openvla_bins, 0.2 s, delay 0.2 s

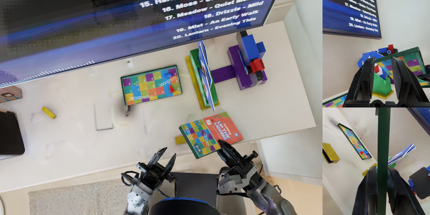R 151 96 748, -65 -74 17, 42 -55 -72, 11. L 19 114 715, 48 -74 -48, 82 57 -6, 23. Camera 850, -12 -18 -98

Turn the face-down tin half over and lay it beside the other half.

112 123 117 104 90 126 0 128 128 128 128 128 128 70
